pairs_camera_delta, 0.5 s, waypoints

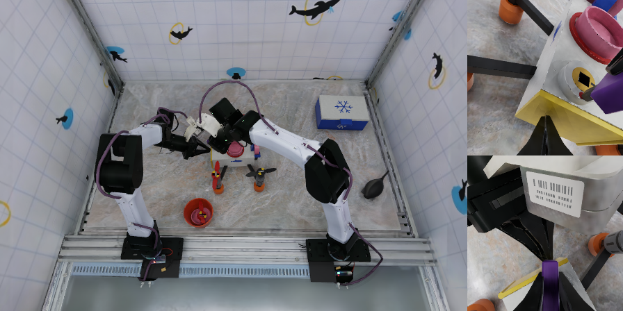R -75 -46 953, -50 18 85, 42 -81 42, 10. L -98 -21 1012, 86 21 46, 30 51 -80, 0. Camera 950, -2 -49 -87

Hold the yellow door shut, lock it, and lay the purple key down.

R: position x=+12 y=+4 z=+10 rotation rx=-1.1 ry=+15.7 rz=+22.7 grip=-10 | L: position x=+1 y=+0 z=-2 rotation rx=+0.5 ry=+0.8 rz=+0.0 grip=+1
